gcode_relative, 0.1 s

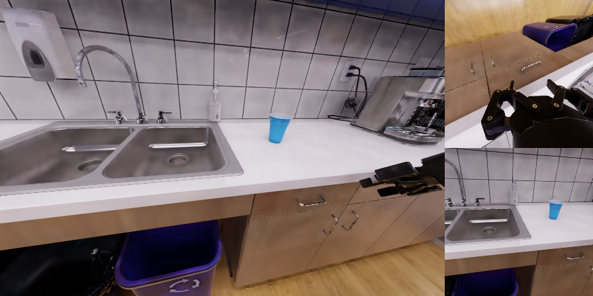R 439 -80 178, 51 31 -80, 11 90 42, 86. Camera 250 410 441, 86 -23 -46, -24 -97 5

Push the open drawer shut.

M2
